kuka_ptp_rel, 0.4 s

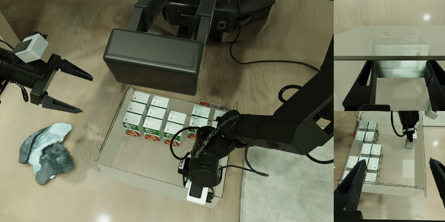R joints -11 69 -53 16 75 -108, 288 -205 322, -3 91 -41, 100 3 0, 80. L joints -39 116 -79 -39 38 4, 360 80 74, 32 -1 -95, -5 -100 -1, 50. Camera 556 42 768, -50 -11 -86, -21 98 0

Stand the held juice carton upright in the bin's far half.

L: PTP_REL {A1 -1.48, A2 -2.93, A3 3.44, A4 -0.56, A5 1.45, A6 0.07}
L: GRIP(65.1)
